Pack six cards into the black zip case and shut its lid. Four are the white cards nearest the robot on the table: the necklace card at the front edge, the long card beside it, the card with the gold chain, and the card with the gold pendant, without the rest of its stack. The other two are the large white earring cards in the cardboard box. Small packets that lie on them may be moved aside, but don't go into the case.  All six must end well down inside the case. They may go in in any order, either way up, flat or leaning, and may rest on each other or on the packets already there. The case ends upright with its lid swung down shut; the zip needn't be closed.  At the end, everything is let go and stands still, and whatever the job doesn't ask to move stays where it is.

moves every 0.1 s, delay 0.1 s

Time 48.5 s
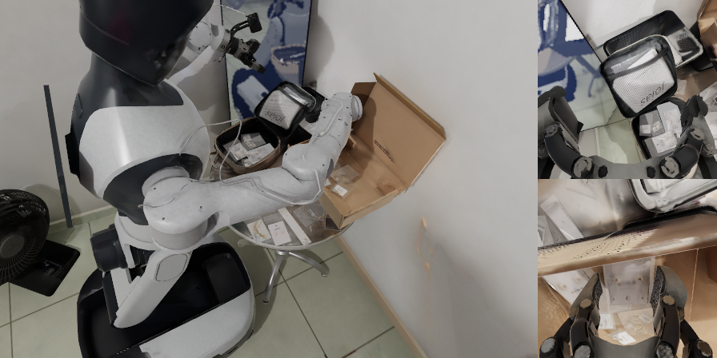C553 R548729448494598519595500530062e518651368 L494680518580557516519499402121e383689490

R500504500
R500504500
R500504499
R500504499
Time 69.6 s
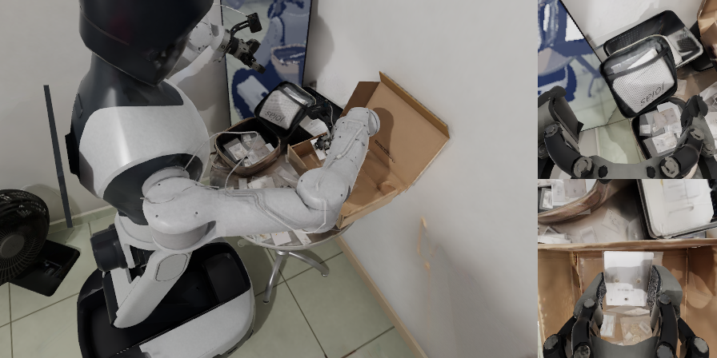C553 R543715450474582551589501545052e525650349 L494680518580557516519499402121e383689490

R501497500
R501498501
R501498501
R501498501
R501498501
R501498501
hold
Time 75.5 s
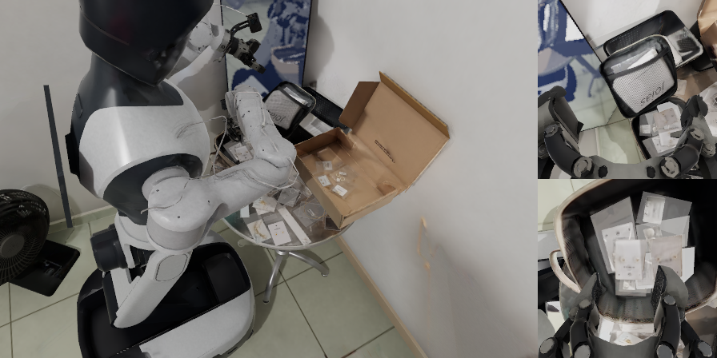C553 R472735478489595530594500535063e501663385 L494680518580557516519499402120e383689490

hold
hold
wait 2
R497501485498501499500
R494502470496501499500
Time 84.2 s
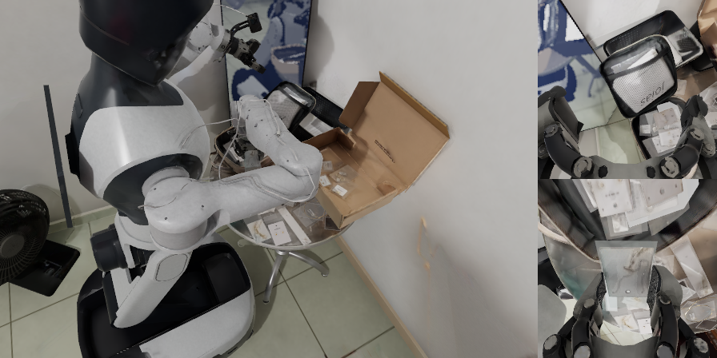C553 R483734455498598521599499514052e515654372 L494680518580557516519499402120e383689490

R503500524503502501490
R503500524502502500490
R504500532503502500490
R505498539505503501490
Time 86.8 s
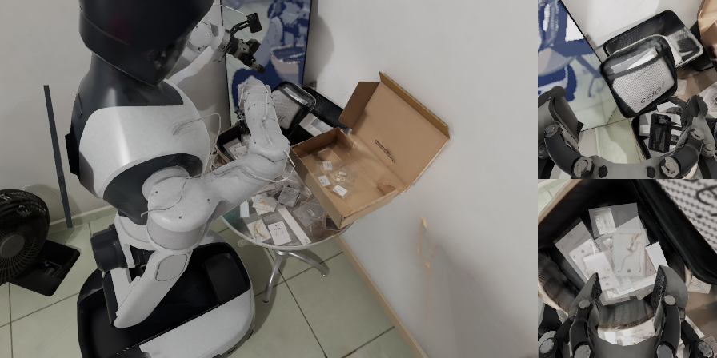C553 R486735485498595531600500505064e498661389 L494680518580557516519499402120e383689490

Re500505499
hold
hold
hold
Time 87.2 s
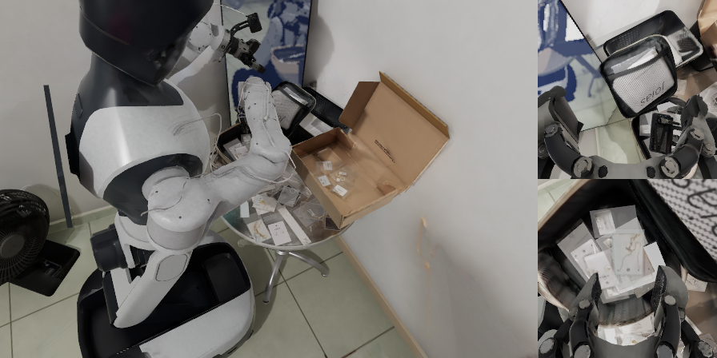C553 R486735484498595531600501505064e500662387 L494680518580557516519499402120e383689490

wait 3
R500500485499501500500
R500501470499502500500
R502501465498502500500
R502501465498502499500
R501501464498502499500
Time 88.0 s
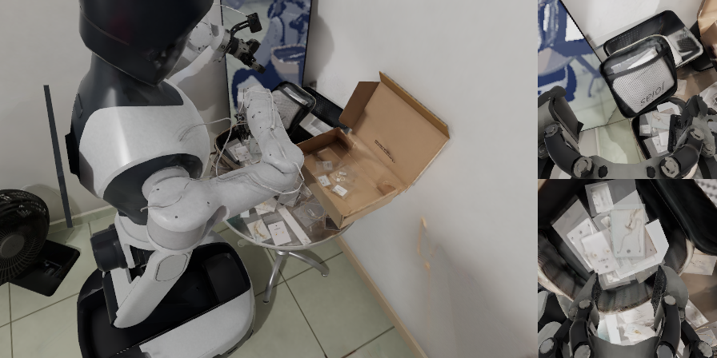C553 R487735472499596529600501501064e507663379 L494680518580557516519499402120e383689490

R501502464498502500500
R501502464498502500500
R501502463498502500500
R501502464498502500500
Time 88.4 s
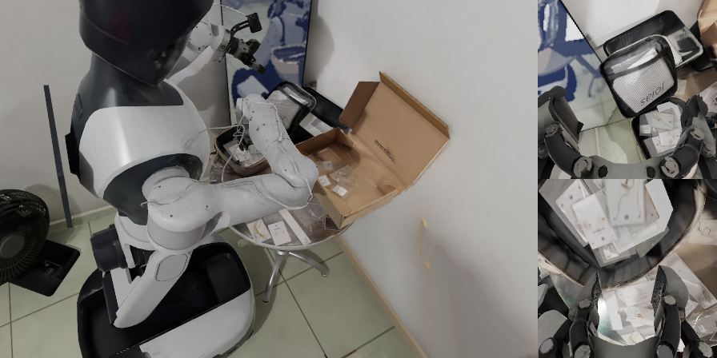C553 R487735457499596527600501498064e514663369 L494680518580557516519499402120e383689490

R501501464498502499500
R501501463498502499500
R501502464498502500500
R502503463498503500500
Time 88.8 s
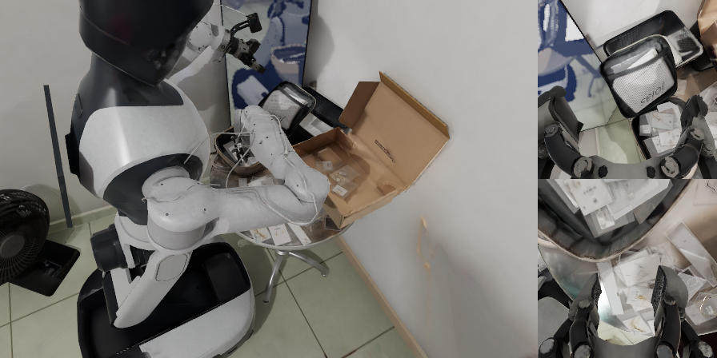C553 R487736443500597524600501494064e519663358 L494680518580557516519499402120e383689490

R501503462498503500500
R500503464498502500500
R501505464498502500500
R501508463498502500500e506495474
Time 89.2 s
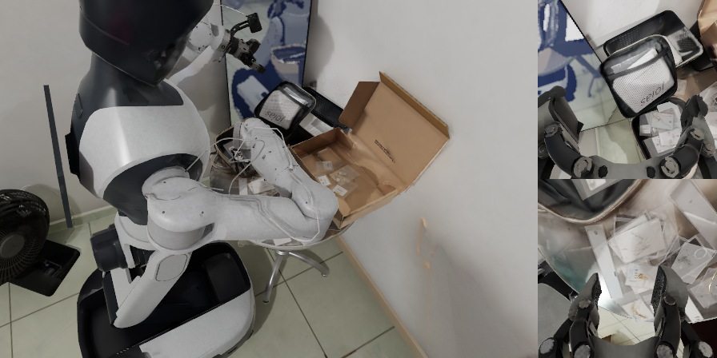C553 R488737429501598522600501491064e522662347 L494680518580557516519499402120e383689490

R501509465498502500500e504495475
R501512466498502499500
R501514466498502499500
R500516466498502500500
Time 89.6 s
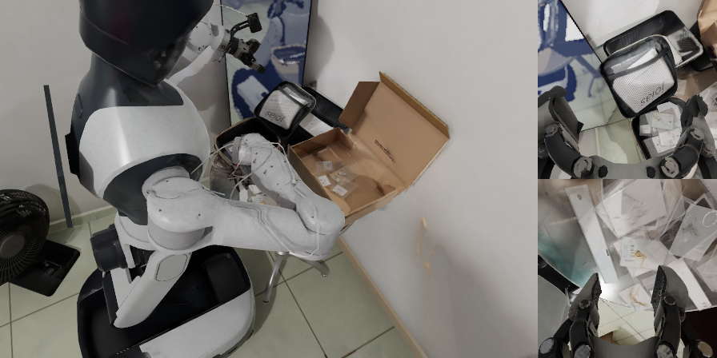C553 R488741415502598520599500488064e523662336 L494680518580557516519499402120e383689490

R500518468498502501500
R499519468498502501500
R499518470498502500500
R499512480e495508482
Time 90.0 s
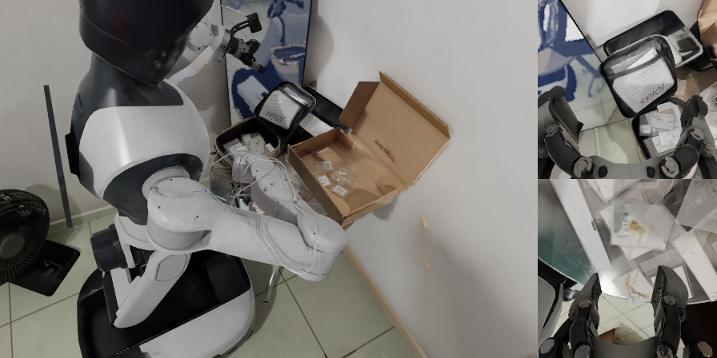C553 R489748403503598518599500485064e523663327 L494680518580557516519499402120e383689490

R499510484e495508484
R498510485500501501500
R499510486
R499508488499501500500
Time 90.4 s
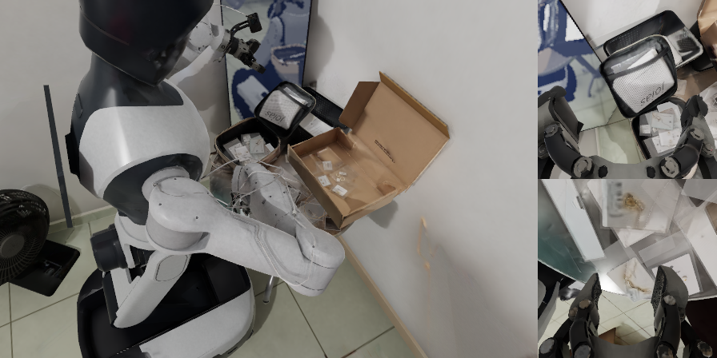C553 R489751397503598517599500484064e521665321 L494680518580557516519499402120e383689490

R499506490
R500506492
R500506492
R499505493
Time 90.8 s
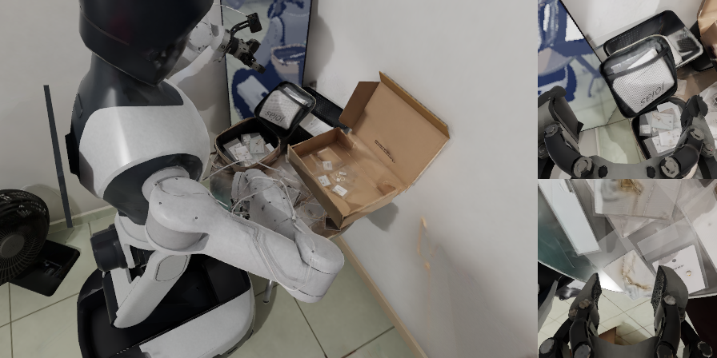C553 R489753394503599517599500483064e520665318 L494680518580557516519499402120e383689490

R499504493499501500500
R499504493
R500503496e497504494
R500502498e497504496
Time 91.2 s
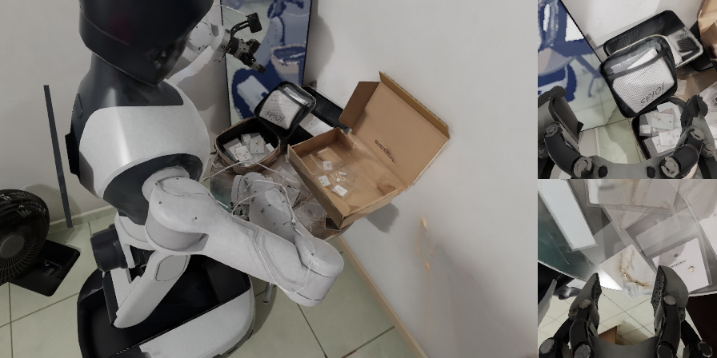C553 R489755392503599516598499483064e520666317 L494680518580557516519499402120e383689490

hold
hold
hold
R500501501500493500500
R499502502500486500500
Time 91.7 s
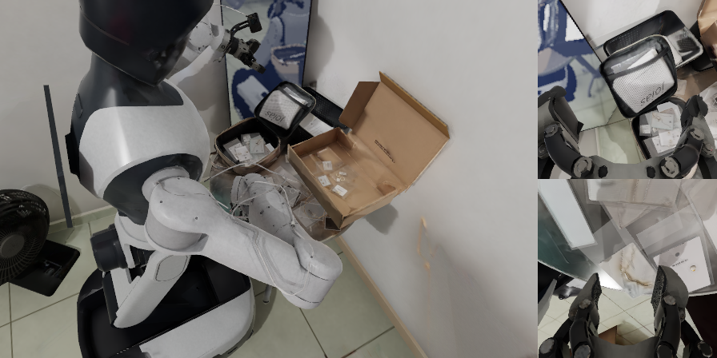C553 R488755392502599516599500487064e519666316 L494680518580557516519499402120e383689490

R500502501500483500500
R499501501500483500500
R500501501500484499500
R500501502500483499500
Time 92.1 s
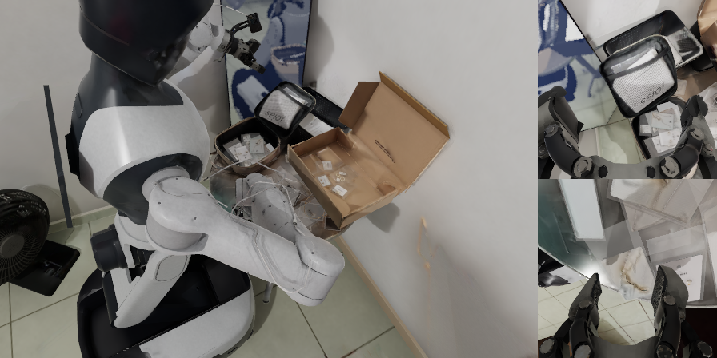C553 R488755393498599516599500511064e521664317 L494680518580557516519499402120e383689490

R500502502500483500500
R500501503500483500500
R500501502500483500500
R500501503500483500500e501500504
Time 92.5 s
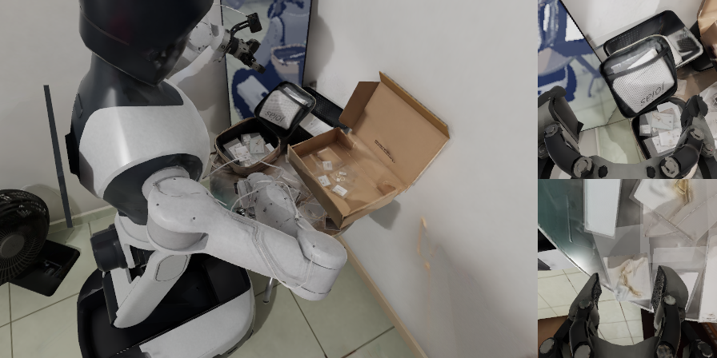C553 R488755393493599515593501535064e522662319 L494680518580557516519499402120e383689490

R501501502500491499500e500502501
R500501502
hold
hold
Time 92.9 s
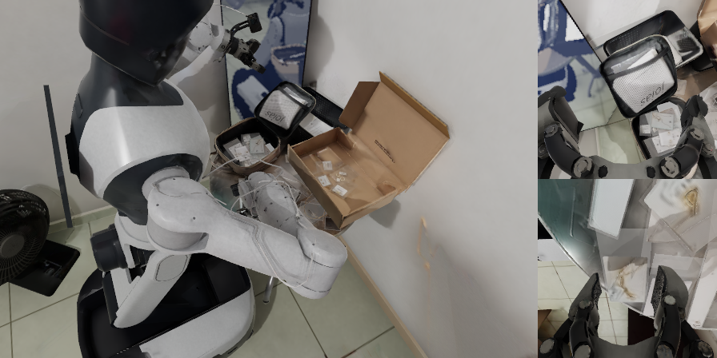C553 R488756394493599514590500543064e522662320 L494680518580557516519499402120e383689490

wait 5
R500502499
R499504498500498500500
R499505498
R499505498
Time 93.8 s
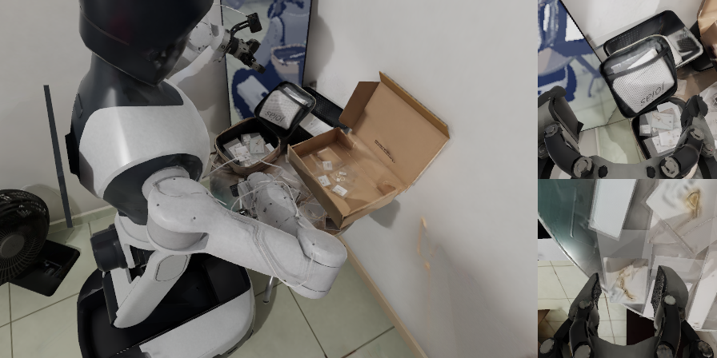C553 R488757394493599515590500544064e522662320 L494680518580557516519499402120e383689490

R500505499
R499505500
R499505500
R499505499
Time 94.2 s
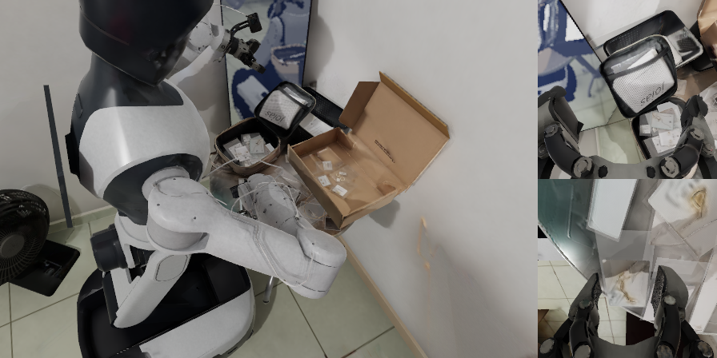C553 R488758394493599515590500544064e522663320 L494680518580557516519499402120e383689490

R500505499
R500504499
R500500500
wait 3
R500500500500500500475
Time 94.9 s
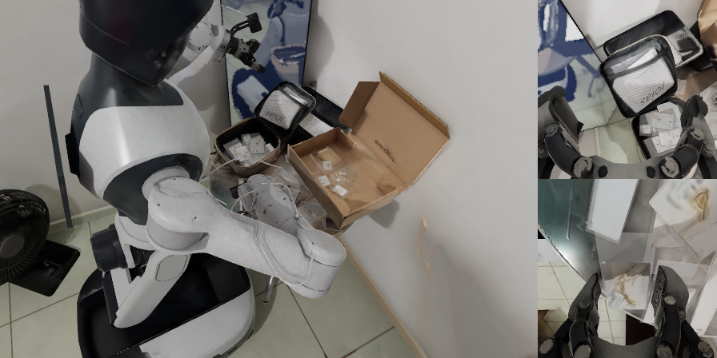C553 R488759394493599515590500544064e522663320 L494680518580557516519499402120e383689490

R500500500500500500475
R501501500500500500483
R501500500500500500488
R501499500500500500488
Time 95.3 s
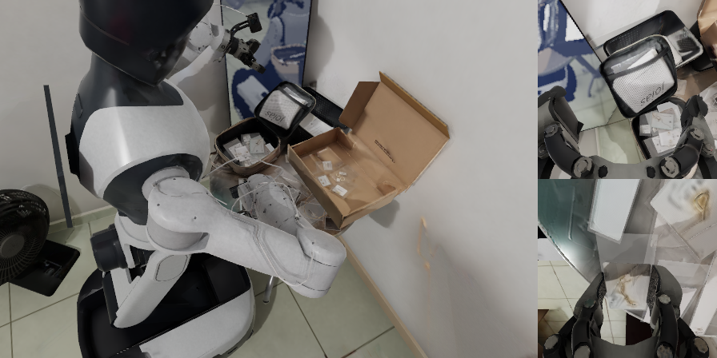C553 R488759394493599514590500544051e522663320 L494680518580557516519499402120e383689490

R500499500500500500488
R500493499
R500487499
R501474501
R502464501
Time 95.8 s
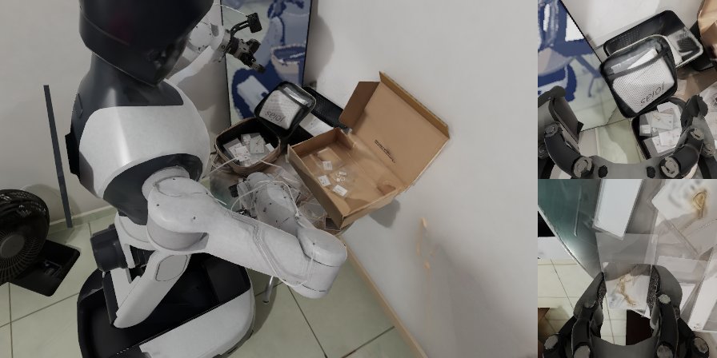C553 R487754393492599513589501545051e522661319 L494680518580557516519499402120e383689490

R502474502
R503490502
hold
hold
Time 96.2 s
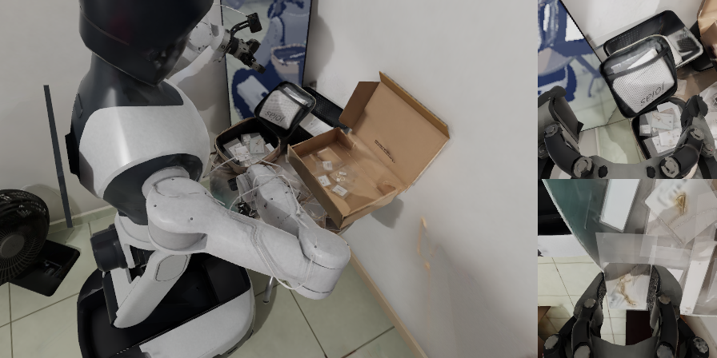C553 R487747394493599514589500545051e523658320 L494680518580557516519499402120e383689490

R498493513501500500490
R496487527502499501490
R495483536503497501490
R498489522
R497489522502498500490
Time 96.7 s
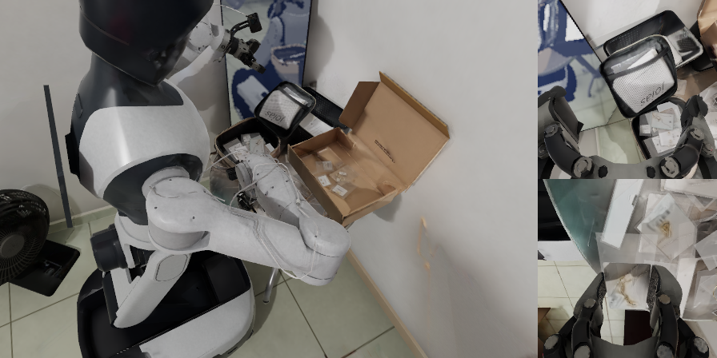C553 R485742403491598517589500547051e524658327 L494680518580557516519499402120e383689490

R495487527
R494483536503498500490
R497489523
R497492523501498500490
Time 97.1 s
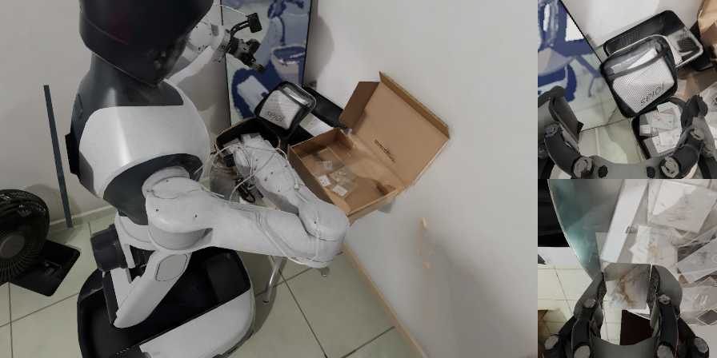C553 R483738414490598519588500548051e524658336 L494680518580557516519499402120e383689490

R495492529501498501490
R494489538503498501490
R497493523
R496497523501499500490
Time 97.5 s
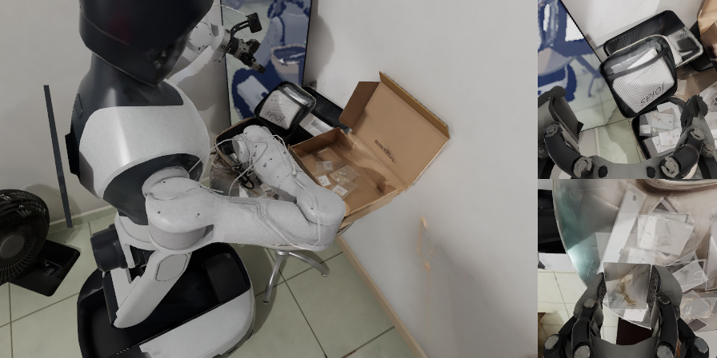C553 R481735424489597520587500550051e524658345 L494680518580557516519499402120e383689490

R495499530501498501490e496497528
R492497538502498501490e493497533
R497498523
R495499523501499501490
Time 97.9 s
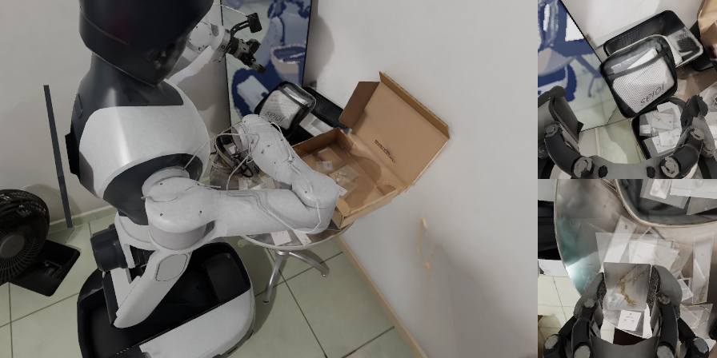C553 R479734435488597521586500552051e522657355 L494680518580557516519499402120e383689490

R494499531501498501490
R492498539502498501490
R495499524
R495499523502499501490
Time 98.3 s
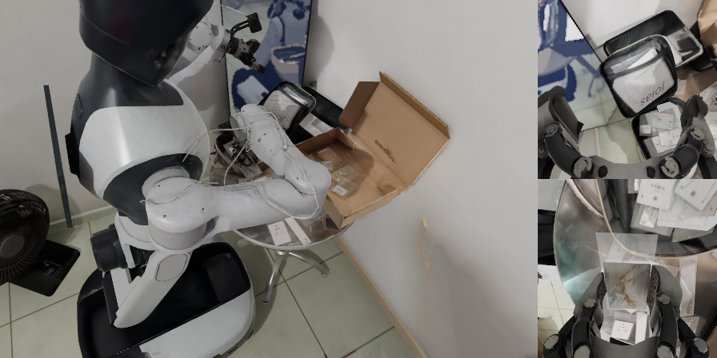C553 R477734446486597522584500554051e518658364 L494680518580557516519499402120e383689490

R493499531
R491498538502498501490
R494499524
R495499523
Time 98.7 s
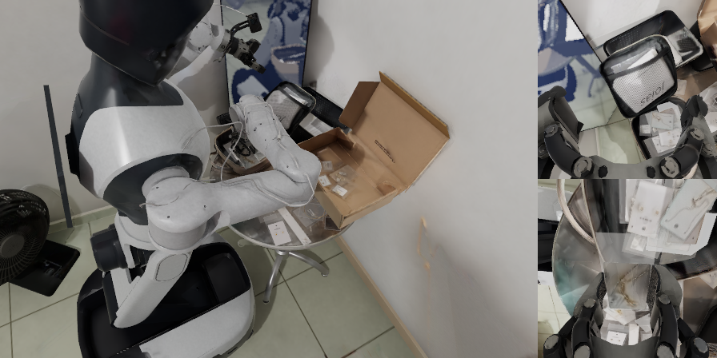C553 R475734457485596523583499555051e513659373 L494680518580557516519499402120e383689490

R493499531501499501490
R491498538502498502490
R495499523
R495504523
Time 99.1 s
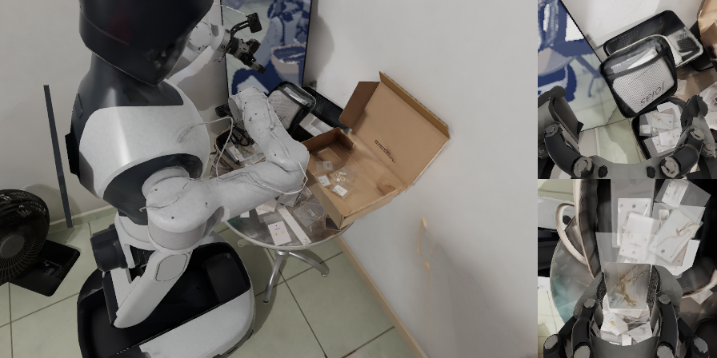C553 R473733469484596524582500557051e506659381 L494680518580557516519499402120e383689490

R493509530502499501490
R491510534502498501490
R496523520
R498533509e481521507
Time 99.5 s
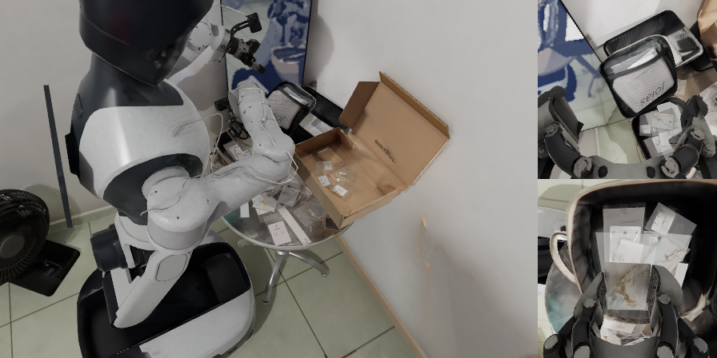C553 R470738480482595526581499558051e499662388 L494680518580557516519499402120e383689490

R500537501e484524502
R496529501
R496521501
R498512500500500500514
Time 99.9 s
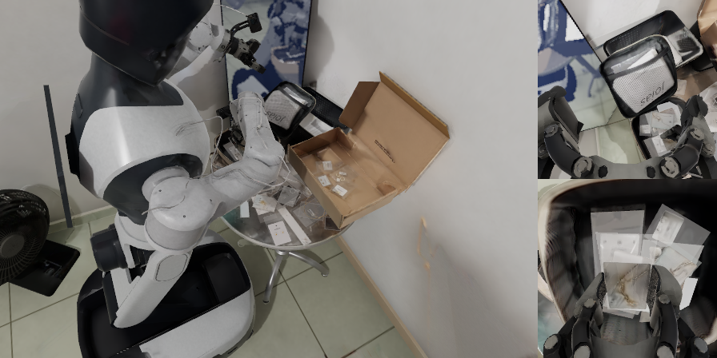C553 R471750480482595526582500558051e494667389 L494680518580557516519499402120e383689490

R499505499500500500514
R499501500500499500511
hold
hold
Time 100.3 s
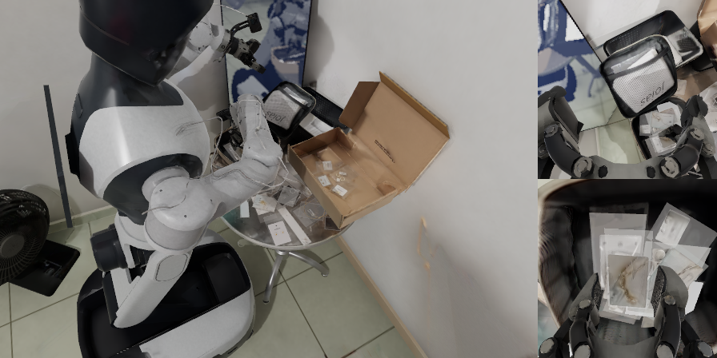C553 R471751480482595525581500558064e493668390 L494680518580557516519499402120e383689490

hold
hold
R500484500
R500468500
R501457502
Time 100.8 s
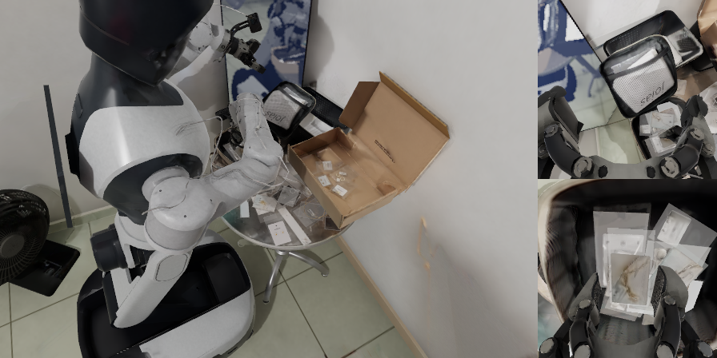C553 R470746480482595525581500559064e494667389 L494680518580557516519499402120e383689490

R502457501e512490495
R502474501e507497496
R501490502
R503499500
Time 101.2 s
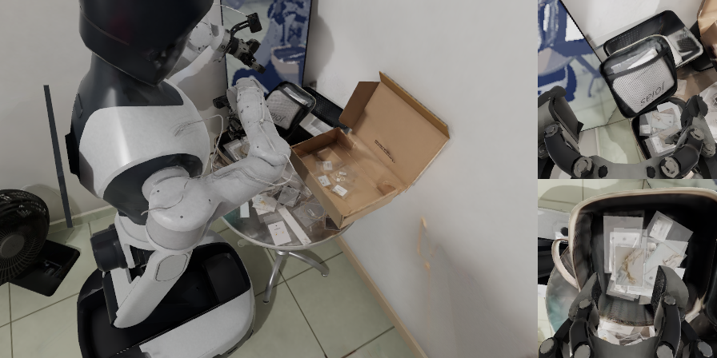C553 R470735480482595525581500559064e497664389 L494680518580557516519499402120e383689490

R503500500
R502500500
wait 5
R506500485500496499500
R511501471499491499500
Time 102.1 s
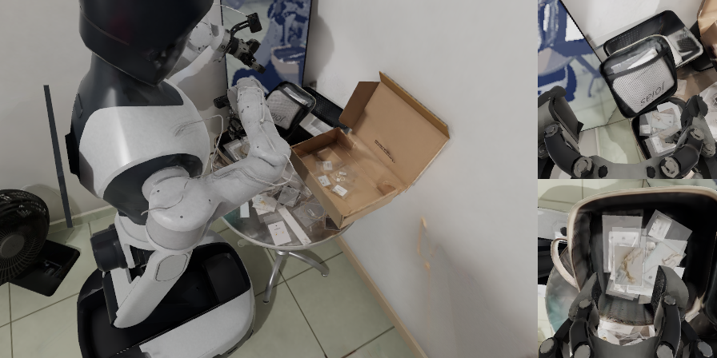C553 R470735478481595525580500560064e499664386 L494680518580557516519499402120e383689490

R514502465498489498500
R509502476499493498500
R507501476499493498500
R509501469499490498500
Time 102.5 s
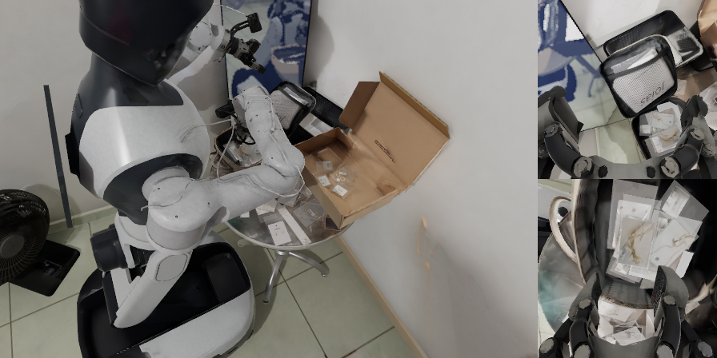C553 R475735467481596521572499570064e507664378 L494680518580557516519499402120e383689490

R513502464498489498500
R510502475499493498500
R509502476499493498500
R509503469499490498500
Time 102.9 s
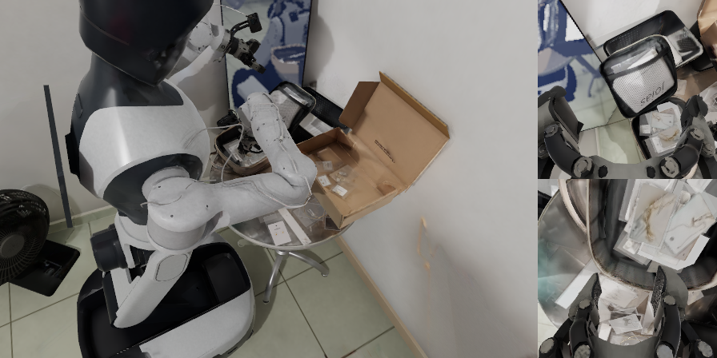C553 R479736456481597517562499578064e513663370 L494680518580557516519499402120e383689490

R513504464498489498500
R508502476499493498500
R508505477499493498500
R508509471499490499500e510494481
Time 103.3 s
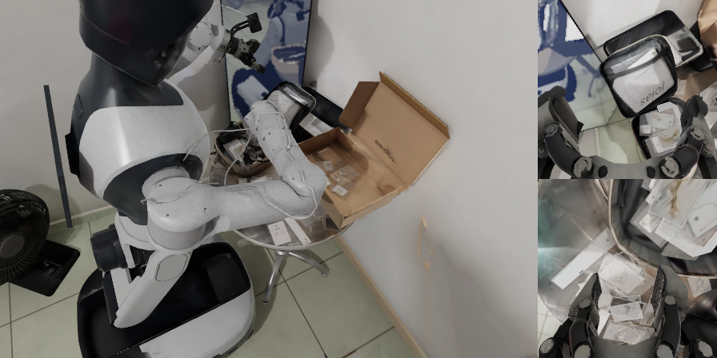C553 R483737445482597514552498585064e518661362 L494680518580557516519499402120e383689490

R513512465498489498500
R509507476498493498500
R506511478499494499500
R507517474499493499500
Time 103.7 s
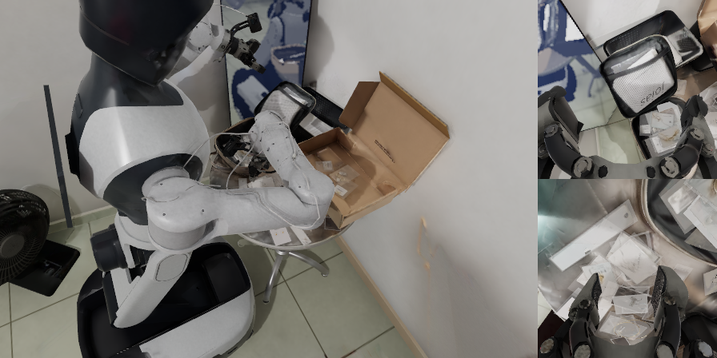C553 R487741435483598510541498591064e521661355 L494680518580557516519499402120e383689490

R509522469498493499500
R504515478498495500500
R502513483499496500500e503495493
R503513485499495500500e503492495
